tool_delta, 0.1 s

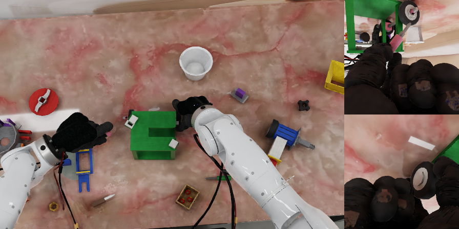R 30 1195 423, -50 85 -16, -2 -20 -98, 48, tips 1 -116 203, 0 -180 202, 8 -122 129, 21 -120 123, 32 -118 111. L -173 1100 351, 82 57 -3, 35 -46 82, 8, tips 0 131 184, -4 156 186, -1 122 126, 9 123 120, 18 125 100. Camera 1214, 0 94 35, 100 0 0

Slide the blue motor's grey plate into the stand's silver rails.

R500500500500500500491t499500500i499499500 L512519514485490475492i500500500
